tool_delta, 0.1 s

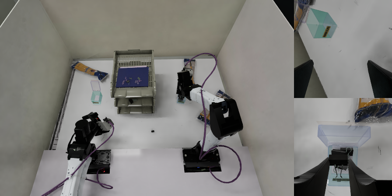R 219 875 567, 12 71 69, 99 -2 -15, 29. L -307 879 371, 20 46 86, 43 75 -50, 85. Camera 968, -1 86 50, 100 1 0

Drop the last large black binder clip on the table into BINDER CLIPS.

R512502498499504502471 L500500500500500500500
